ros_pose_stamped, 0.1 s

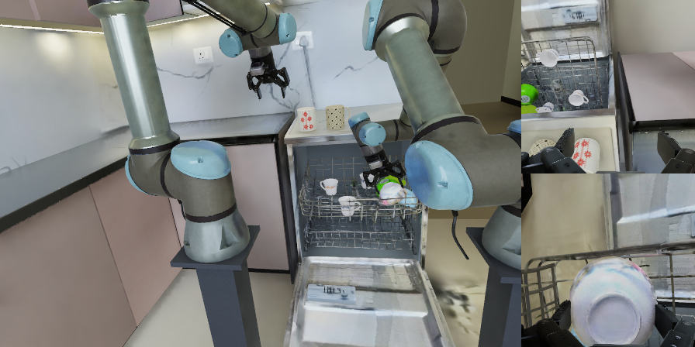R 620 -151 -844, 0 -36 -93, 10 93 -36, 85. L 586 266 -442, 42 -4 -91, 8 100 0, 87. Camera -570 12 -315, 90 26 -33, 23 -96 -13
right_pose: {position: {x: 0.6199, y: -0.1512, z: -0.8441}, orientation: {x: 0.049, y: 0.982, z: -0.184, w: 0.009}}
right_gripper: {position: 0.0852}
left_pose: {position: {x: 0.5862, y: 0.2659, z: -0.4421}, orientation: {x: 0.040, y: 0.976, z: -0.010, w: 0.215}}
left_gripper: {position: 0.0873}

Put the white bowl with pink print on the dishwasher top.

right_pose: {position: {x: 0.6198, y: -0.1507, z: -0.8384}, orientation: {x: 0.049, y: 0.982, z: -0.182, w: 0.008}}
right_gripper: {position: 0.0449}
left_pose: {position: {x: 0.5863, y: 0.2658, z: -0.4420}, orientation: {x: 0.040, y: 0.976, z: -0.010, w: 0.215}}
left_gripper: {position: 0.0874}
